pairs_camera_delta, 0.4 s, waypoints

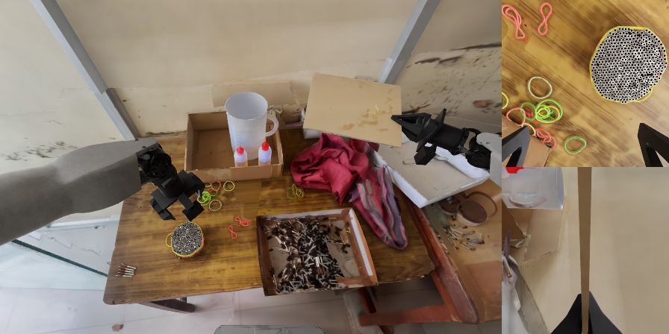R 384 -127 657, -86 -42 29, -1 -55 -83, 4. L -183 108 698, 14 60 79, -73 60 -33, 89. Base. Head 0 57. Camera 783, -2 -55 -83

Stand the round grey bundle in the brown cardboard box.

R: position x=+0 y=+0 z=+0 rotation rx=+0.1 ry=+0.1 rz=+0.0 grip=-4 | L: position x=-13 y=+20 z=+0 rotation rx=+2.9 ry=+5.2 rz=+14.5 grip=+1 | base forward=+0 left=+0 turn_left=+0.0
